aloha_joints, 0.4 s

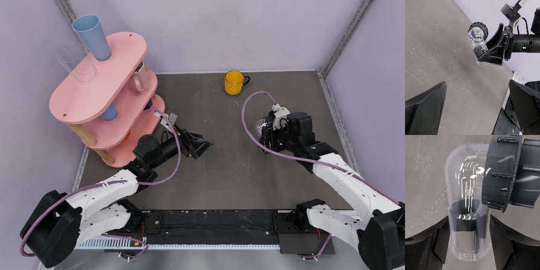R joints 16 62 36 -16 -10 2, 280 -195 110, 65 38 -66, 38 -91 -15, 51. L joints -36 63 21 41 19 -40, 243 41 205, 58 -81 -2, -61 -45 65, 83. Camera -107 21 854, 49 3 -87, 0 -100 -4
[-0.626, 1.091, 0.366, 0.710, 0.326, -0.695, 0.94, 0.272, 1.085, 0.633, -0.271, -0.178, 0.029, 0.57]

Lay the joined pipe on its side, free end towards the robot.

[-0.626, 1.089, 0.366, 0.710, 0.326, -0.695, 0.94, 0.115, 1.297, 0.839, -0.641, -0.084, -0.030, 0.12]
